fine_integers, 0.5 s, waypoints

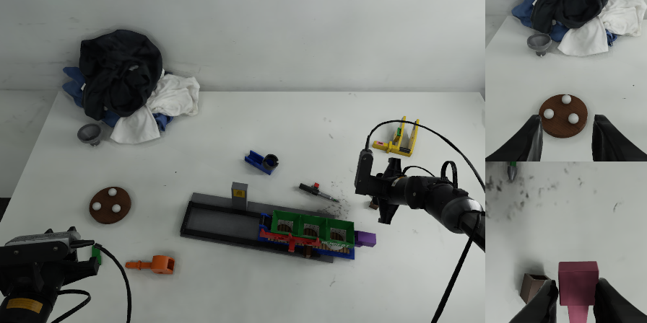R 422 -293 77, 52 0 -86, 84 -20 51, 19. L 234 318 255, 91 12 -40, 12 -99 -4, 29. Camera 18 25 774, 57 0 -82, 0 -100 0
42242,-29275,7719,21212,17295,5913,1920,23415,31766,25532,-25512,-1189,-16645,2885

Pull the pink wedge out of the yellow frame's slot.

33085,-33793,4395,19256,22419,-418,784,23413,31759,25543,-25496,-1185,-16644,2960
